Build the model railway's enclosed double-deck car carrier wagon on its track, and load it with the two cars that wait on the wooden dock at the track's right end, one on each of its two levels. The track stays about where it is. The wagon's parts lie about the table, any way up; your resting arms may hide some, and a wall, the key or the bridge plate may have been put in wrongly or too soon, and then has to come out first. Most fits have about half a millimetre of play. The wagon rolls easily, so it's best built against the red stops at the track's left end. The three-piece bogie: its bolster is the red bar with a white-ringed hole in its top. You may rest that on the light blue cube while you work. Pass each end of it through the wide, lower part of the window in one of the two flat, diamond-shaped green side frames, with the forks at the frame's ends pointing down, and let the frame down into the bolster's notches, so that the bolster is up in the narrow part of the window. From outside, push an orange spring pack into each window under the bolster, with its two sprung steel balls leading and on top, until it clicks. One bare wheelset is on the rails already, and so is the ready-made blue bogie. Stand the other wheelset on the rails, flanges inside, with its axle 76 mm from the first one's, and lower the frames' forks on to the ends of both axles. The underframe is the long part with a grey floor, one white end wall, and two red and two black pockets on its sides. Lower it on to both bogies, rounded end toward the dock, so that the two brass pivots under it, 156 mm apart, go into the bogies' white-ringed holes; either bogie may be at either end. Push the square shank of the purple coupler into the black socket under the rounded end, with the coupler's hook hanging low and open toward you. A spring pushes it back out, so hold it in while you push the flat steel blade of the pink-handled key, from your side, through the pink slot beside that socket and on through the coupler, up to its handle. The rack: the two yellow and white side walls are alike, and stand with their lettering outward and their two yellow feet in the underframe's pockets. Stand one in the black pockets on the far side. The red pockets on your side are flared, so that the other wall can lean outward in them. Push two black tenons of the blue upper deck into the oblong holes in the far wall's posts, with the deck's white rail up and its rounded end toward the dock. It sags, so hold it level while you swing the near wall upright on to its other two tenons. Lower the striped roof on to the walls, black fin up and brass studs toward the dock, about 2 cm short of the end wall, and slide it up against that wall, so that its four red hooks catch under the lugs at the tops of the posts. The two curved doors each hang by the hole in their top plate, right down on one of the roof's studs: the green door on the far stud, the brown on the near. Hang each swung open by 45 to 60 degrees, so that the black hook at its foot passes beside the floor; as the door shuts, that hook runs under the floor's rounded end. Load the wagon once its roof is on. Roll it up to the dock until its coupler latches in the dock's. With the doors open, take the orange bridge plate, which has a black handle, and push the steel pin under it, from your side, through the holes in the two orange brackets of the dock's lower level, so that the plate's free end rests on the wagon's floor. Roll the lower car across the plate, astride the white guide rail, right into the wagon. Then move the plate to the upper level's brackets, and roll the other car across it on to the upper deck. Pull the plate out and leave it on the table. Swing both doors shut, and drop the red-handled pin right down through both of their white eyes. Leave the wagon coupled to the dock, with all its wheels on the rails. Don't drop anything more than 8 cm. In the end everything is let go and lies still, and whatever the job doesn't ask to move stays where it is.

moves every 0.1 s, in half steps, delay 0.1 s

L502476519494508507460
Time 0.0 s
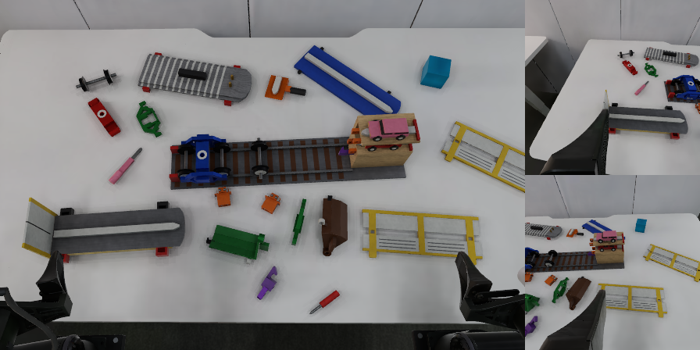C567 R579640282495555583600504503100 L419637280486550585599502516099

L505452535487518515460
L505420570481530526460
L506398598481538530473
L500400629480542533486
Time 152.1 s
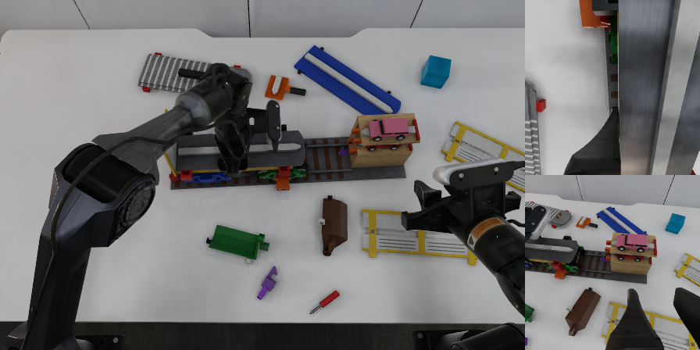C567 R566655313485565574598502518040 L485698347498600499504499400080

L487502499
L489502500
L489502500
L489502500
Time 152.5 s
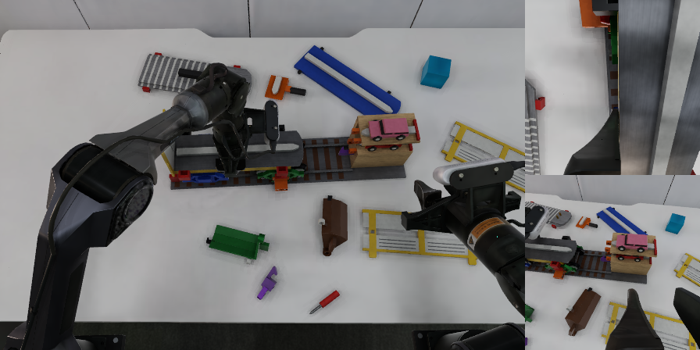C567 R566655313485565574598502518040 L484698347498600499504499400080

L491502500
L493502499
L496502500
hold
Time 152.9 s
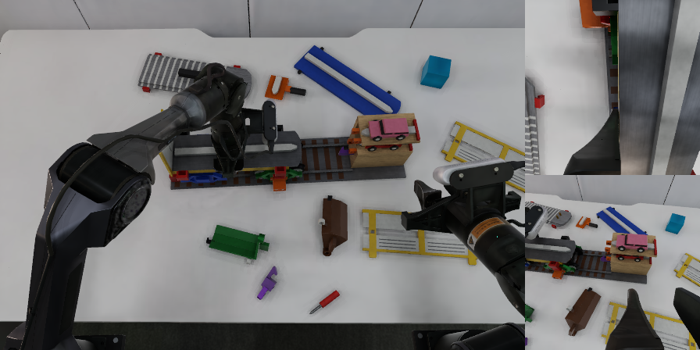C567 R566655313485565574598502518040 L483698347498600499504499400080

hold
R486500504498490490514
R473502508496480482514
R455504511493464470508 L500502500501498502521
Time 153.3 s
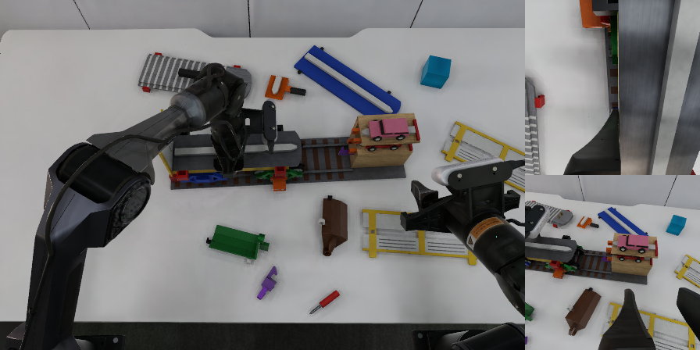C567 R565654314484565574598500522050 L483698347498600499504499400080

R444516512487454462500 L500502500501498502521
R431530507482444455500 L500498500500498500517
R422538502482440453500 L498494501
R416544493480438454500 L498492501
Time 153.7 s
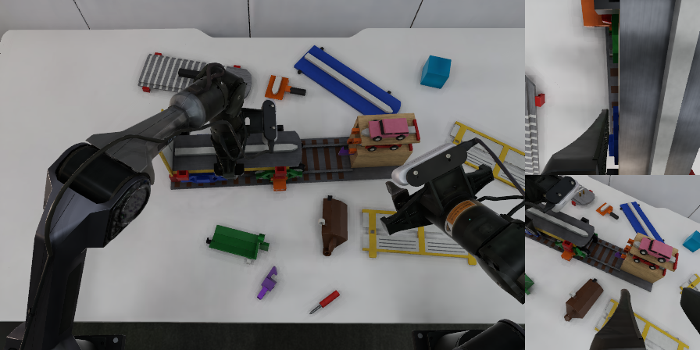C567 R555655316479573565587483547055 L483697347498600499505500400099

R416546489480436454500 L497490499
R418548482482434453500 L497494499
R417550475482432455500 L497496499
R418554468483432457500
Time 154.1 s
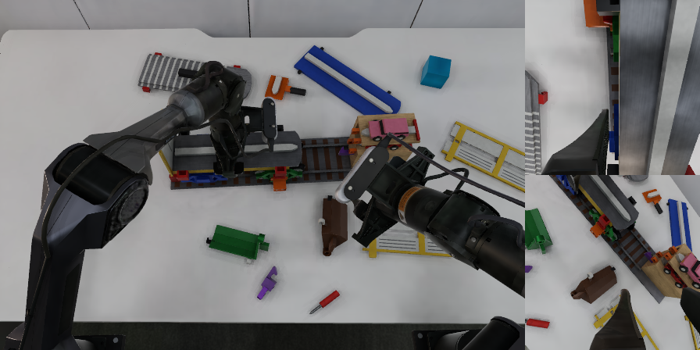C567 R542661315478583551561471574055 L483696347499600500505500400099

R418556464483432457500
R422558456484432459500
R426560452486430458500
R429562444487430460500 L497484503502500499500
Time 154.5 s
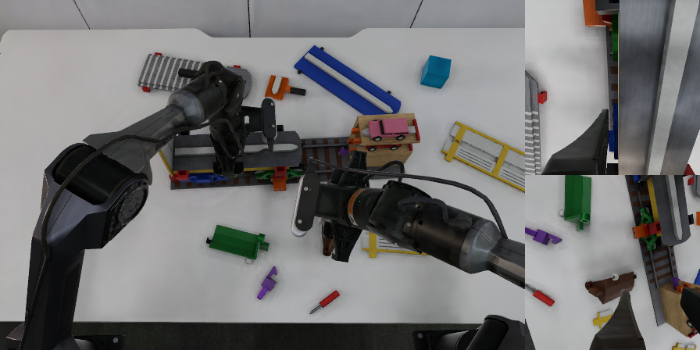C567 R526670310482592534514468594055 L483696347498600499505499400099

R432564440487430460500 L497470508
R438566433487430460500 L488446523511492495460
R441566430487430460500 L479428538518486492460
R449568424485428461500 L457412567535476489461
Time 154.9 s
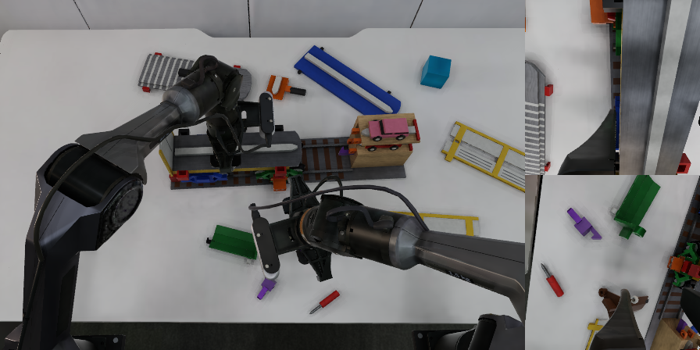C567 R513680301490597523469475592055 L482690348500600502507502400075

R454568422485428461500 L440406586545468489480
R465566426486436464500 L417408604560462491492
R473564433488444468500 L407410616567460492500
R486554449491460475500 L399410617573462492500
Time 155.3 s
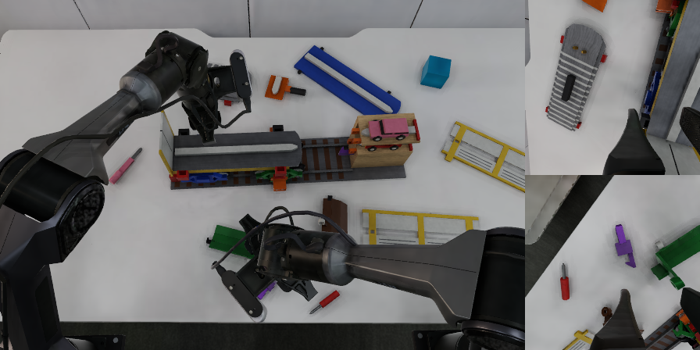C567 R504690290501599515432490573055 L471674361503596526525525406046

R495546463492470482500 L396410616575464491500
R504534479494484487500 L399420599573474483500
R508526488496494491500 L404432584573484477500
R508516492498500495500 L423464547557496470500
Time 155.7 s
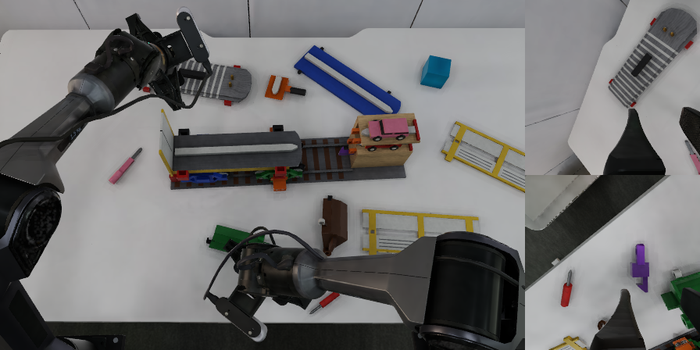C567 R502697285507599513421498561055 L453661378499579562544556430045

R506510493 L440492518540504467500
R504508494 L460520485518504472500
R505508496 L474524481505502481500
R505508496 L485518485500504485500
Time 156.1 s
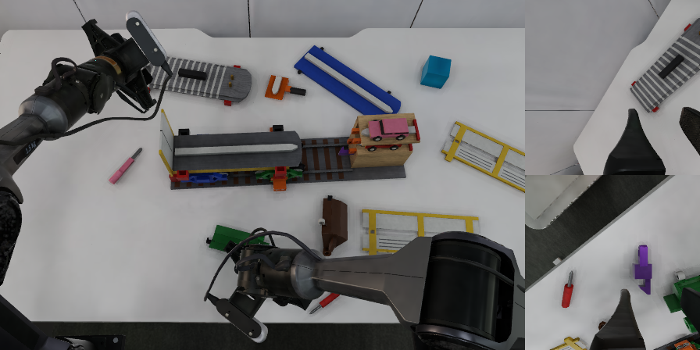C567 R502697284508599512420499560055 L442661381508566575553561441045

R505506496 L493506494507508486500
R503504497 L474530472493508479500
L473530473491504484500
L483522481494502487500
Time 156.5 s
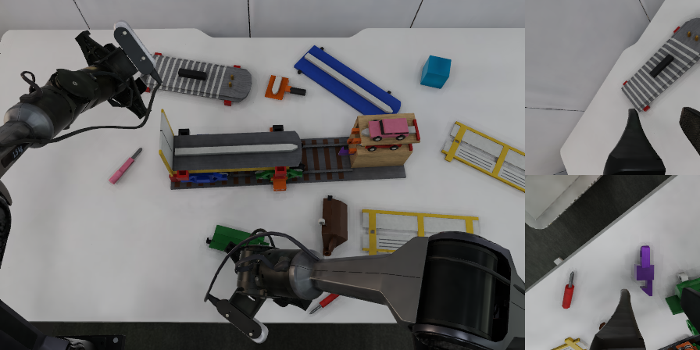C567 R502698284509599512420500560055 L439665377517567572558553438045

L495506493
L505502498
L505502498
L503504497
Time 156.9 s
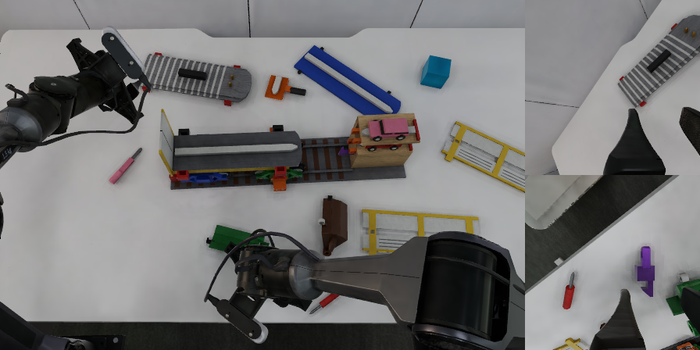C567 R503698284509599512420500560055 L436666376519567572560550437045

L501504497
hold
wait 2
R502496499 L466510493497490508500
R501492497 L433518486493480514500
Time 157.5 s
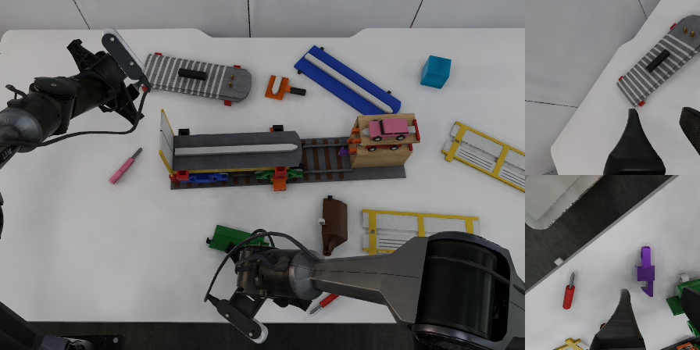C567 R503698284509599512420500561055 L437667375519567571560549437045

R501492497 L389532472491468519500
R502494499 L353538464492456526500
R503498501 L348550453495456518500
R502502504 L356556446498458510500
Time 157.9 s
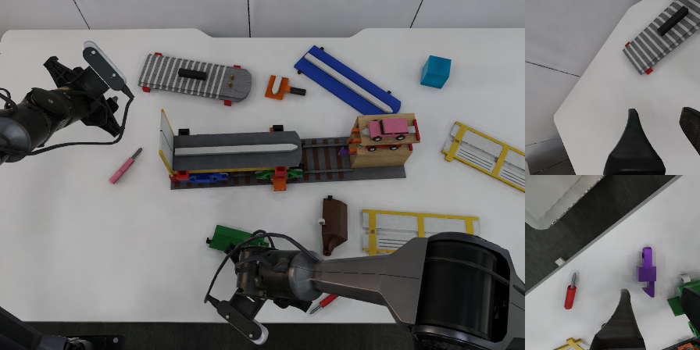C567 R503698283509599512420500560055 L420673369502573568565551443045

L407562432488462499500
L451542454491476495500
L480520478497488497500
L491500500
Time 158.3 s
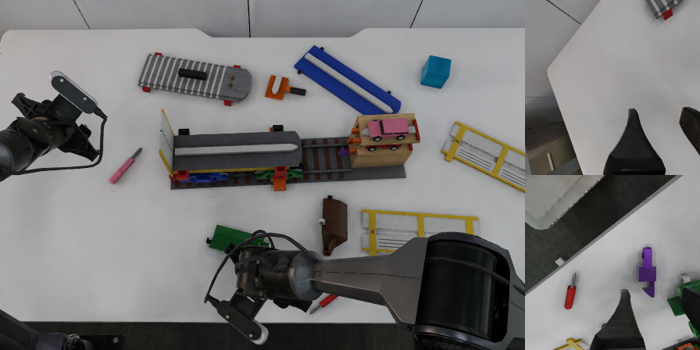C567 R503698283509599512420500560055 L406682359490578562574548453045

L493496505
L493496505
L493496505
L493496505
L497498503
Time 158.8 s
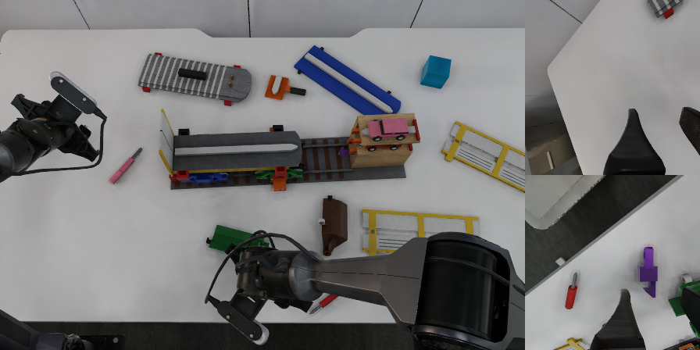C567 R503698283510599511420501560055 L406682359489578562574548453045

hold
hold
L496496500
L493488499503500501500
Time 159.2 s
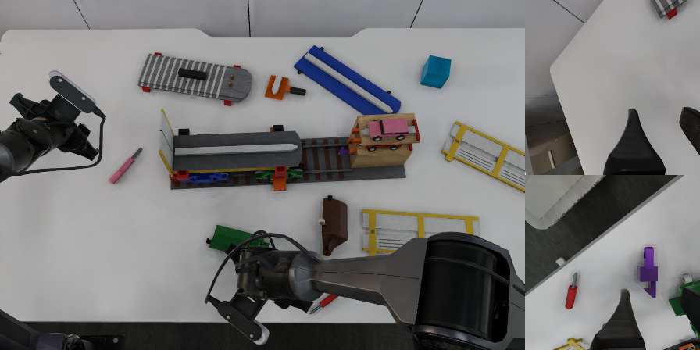C567 R503698283510599511420501560055 L405682359488577563574549454045

L491484500
L493486499
L497492499
hold
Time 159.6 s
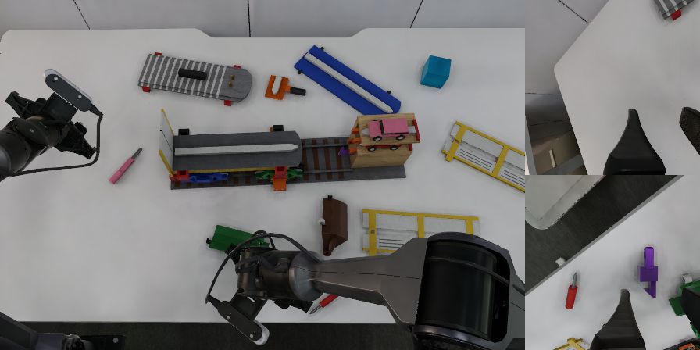C567 R503698283510599511420501560055 L404680359487576564575550456045

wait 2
R499494498 L493504490499496498500
R499494498 L493506490
R499496498 L494506492
R498496501 L497502497
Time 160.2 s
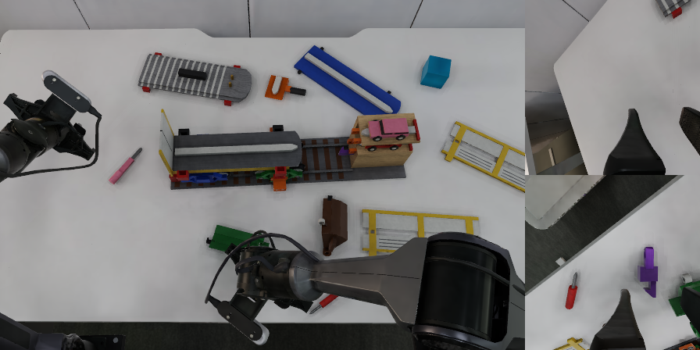C567 R503698283510599511420501560055 L403680358487576563575549456045

R498496501
R496496502
R498496501
R498496501
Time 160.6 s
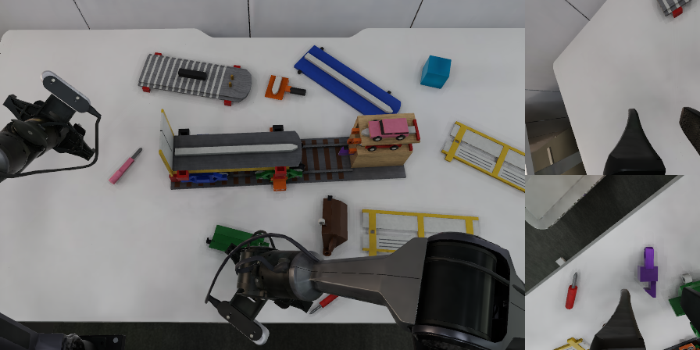C567 R503698283510599511420501560055 L403680358487576563576549457045

R498496501
R498496501
R498496501
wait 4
L499500498
L497502499
L493502499501500502500
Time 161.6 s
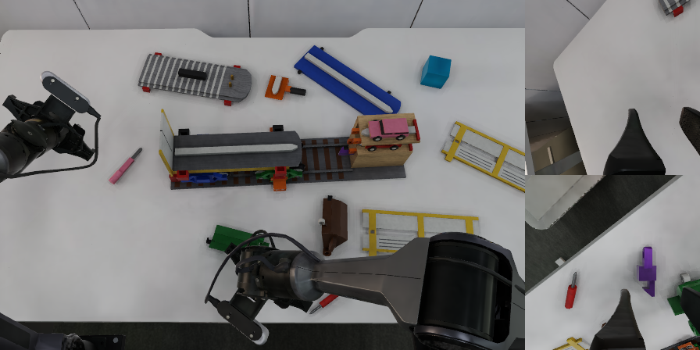C567 R503698283509599512420500560055 L403680358487576563576549457045

L490504498501498502500
L487506495
L484510494501496502500
L482510495
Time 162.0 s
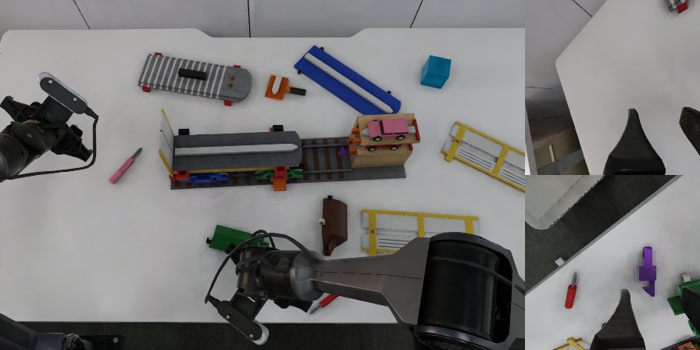C567 R503698283509599512420500560055 L402680358485576563576550458045

L482512495503496501500
L484514494
L487518495504498500500
L489520494
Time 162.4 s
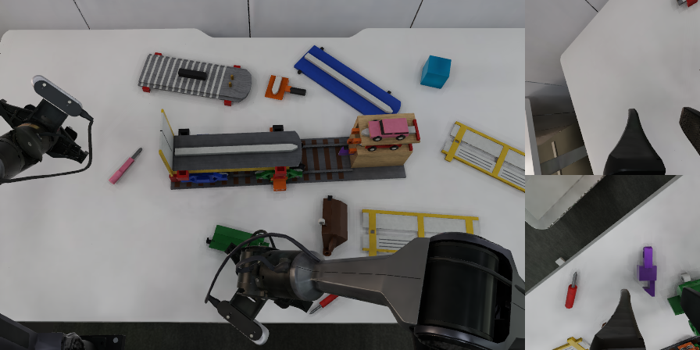C567 R503698283509599512420500561055 L398681357483574565576552461045

L493522494503500497500
L498524495501500493500
L503526492502502490500
L509528491501504488500
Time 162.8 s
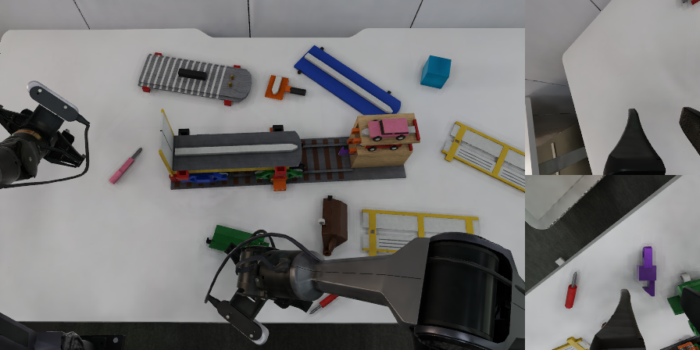C567 R503698283509599512420500561055 L397682356483572567577552463045

L516530491501506487500
L521532488499506483500
L526534484498508481500
L531534480495508478500
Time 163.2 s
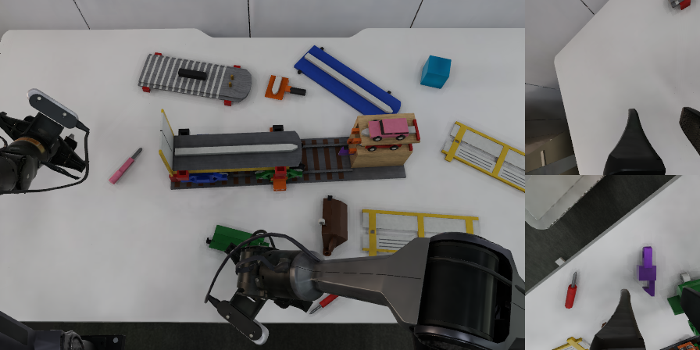C567 R503698283509599512420500561055 L399685354490572569580547462045

L535536476492510477500
L540538471489510476500
L542542466487510475500
L542542462484508474500
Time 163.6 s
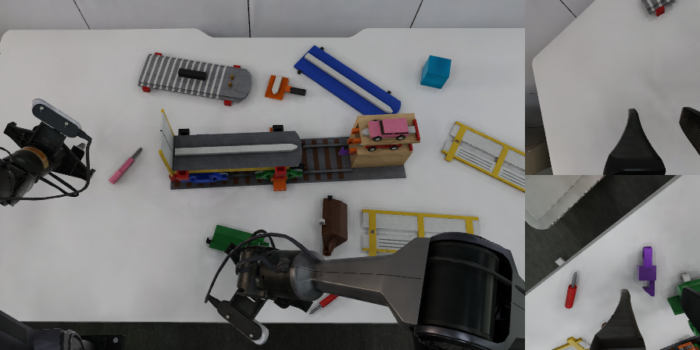C567 R503698283509599512420500561055 L404689351503574567582536456045

L541540458482508475500
L540540456481508476500
L538538453481506476500
L536536453480506478500
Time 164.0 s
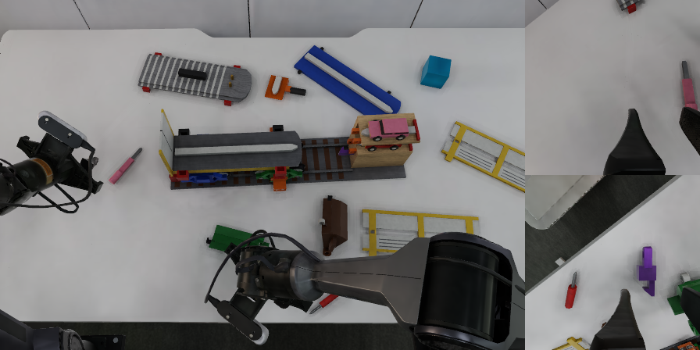C567 R503698283509599512420500561055 L410693345514578561584523451045

L532534453479506481500
L529532457479504483500
L523530459482504484500
L520526465484502488500
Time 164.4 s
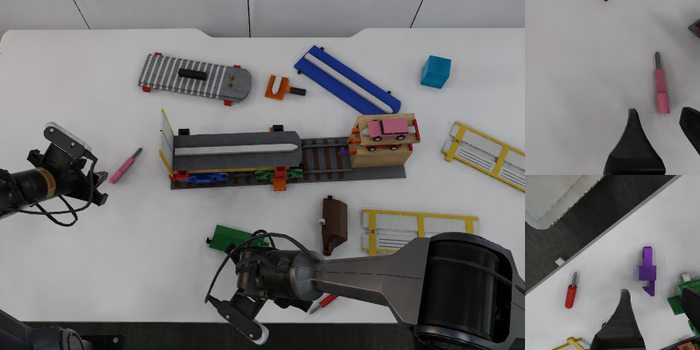C567 R503698283509599512420500561055 L415697338525582552584508447045

L516522471487502490500
L513518479490502493500
L507514486493502494500
L505514491494500496500
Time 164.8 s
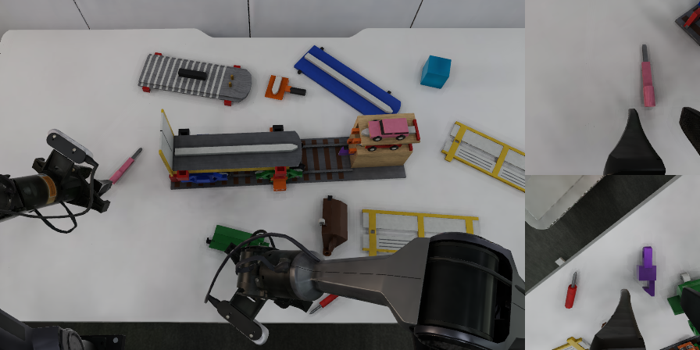C567 R503698283509599512420500561055 L417698335529583548584502446045

L503512492
L502512495
L503512497
L503508497
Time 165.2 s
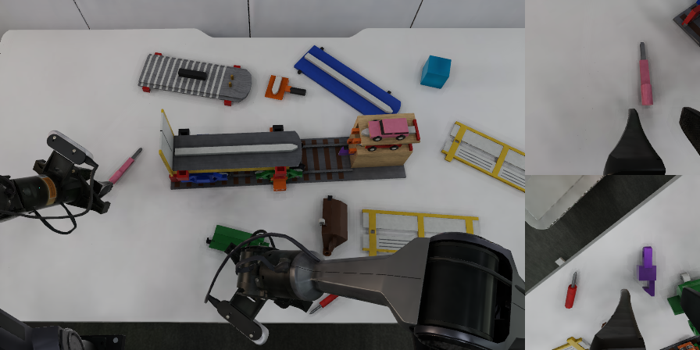C567 R503698283509599512420500561055 L417699334530583547584500446045

L502504499
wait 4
R499510503
R499520503
R500532504 L501508506
R500542504 L505516511
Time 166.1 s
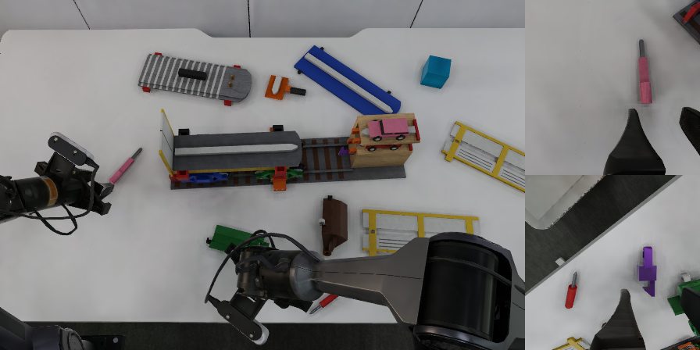C567 R503698283509599512420500561055 L417700333530583546584499446045

R501548506 L505524517503502501500
R504546505 L506524524
R508538503 L503516523
R508532503 L504512520
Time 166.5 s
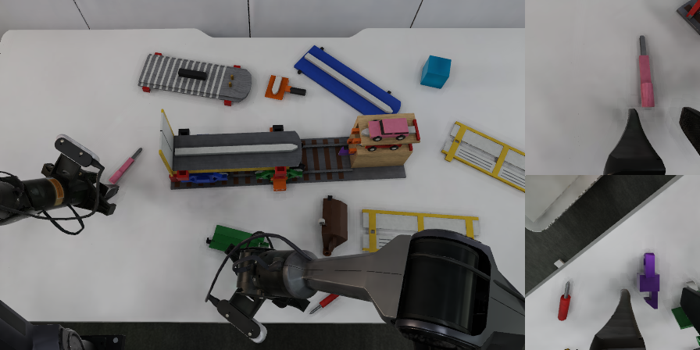C567 R502703284509599511421500561055 L419704334531584545584498446045

R507526501 L504512518
R507526501 L504512518
R509524500 L504510518
R509520500 L503510516
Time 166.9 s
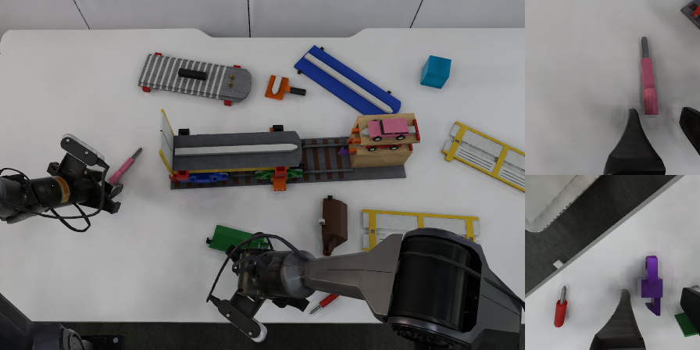C567 R502705284509599511421500561055 L420707336532583545584498446045

R509518500 L503512516
R509516500 L500510515
R508514499 L499504512
R508514499 L498500510
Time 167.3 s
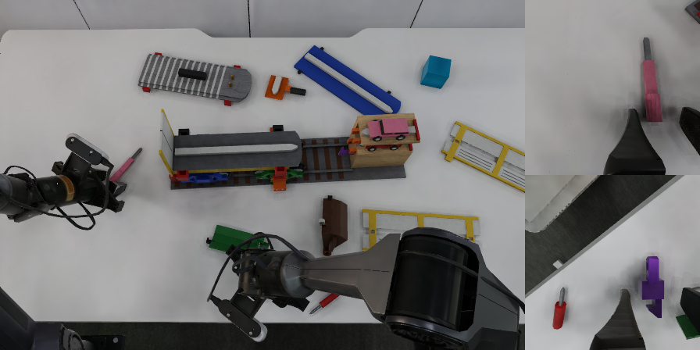C567 R503706284509599511421500561055 L421709337532583545584498446045

R506512499 L497498508
R503508501 L497498508
R500504500499498498460 L497498508
R500500500500498500460 L498498505
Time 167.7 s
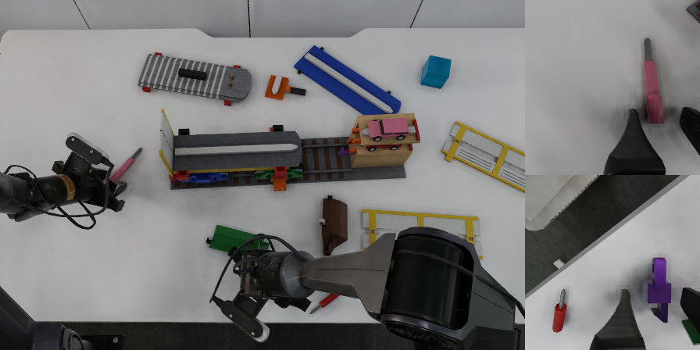C567 R503708284510599511420501561055 L421709338531583546584498446045

R500498500500498500460
R498498501498500501479
R500498500500500500480
R500498500500500500480
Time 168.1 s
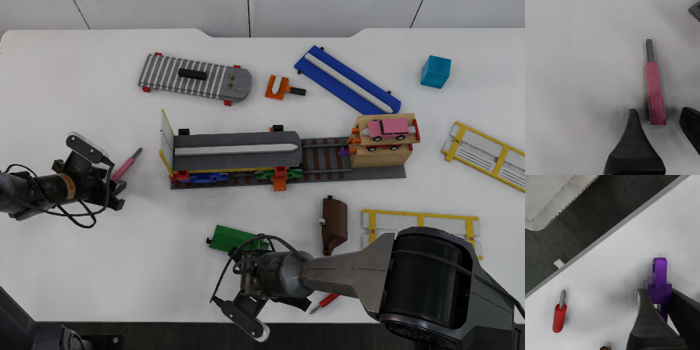C567 R504708284510599511420501560021 L420709338531583546584499446045

L498500501500500500460
L498500501500500500460
L498500501500500500470
L500500500500500500488
